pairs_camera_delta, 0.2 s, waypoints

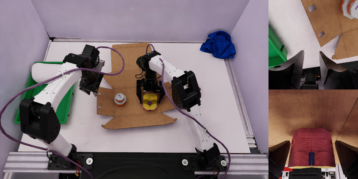R 83 58 1037, 0 72 69, 100 -1 1, 92. L -197 14 923, 7 30 95, 96 24 -14, 31. Camera 943, 0 -52 -85

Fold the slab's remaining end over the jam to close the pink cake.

R: position x=+0 y=-20 z=-23 rotation rx=+1.0 ry=+0.5 rz=+0.2 grip=+1 | L: position x=+0 y=+1 z=+0 rotation rx=-0.2 ry=-0.1 rz=-0.3 grip=+1
